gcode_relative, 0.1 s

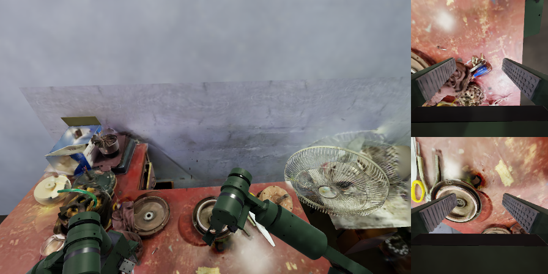R 434 -45 120, 8 12 -99, -77 64 1, 85. L 304 244 100, 0 0 -100, -97 26 0, 85. Base. Head 0 39. Camera 109 -3 831, 77 0 -63, 0 -100 0

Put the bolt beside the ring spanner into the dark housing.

M100 (base) 2.7 0.2 0.0
